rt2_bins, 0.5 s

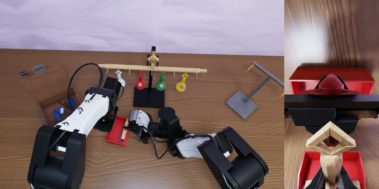R 337 108 86, 20 94 -29, 98 -21 0, 14. L 354 190 56, 2 11 -99, 97 -23 0, 14. Camera 66 59 849, 47 -1 -88, 1 -100 2

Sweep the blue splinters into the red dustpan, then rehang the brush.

0 128 127 127 128 128 128 255 128 128 128 128 128 128 255
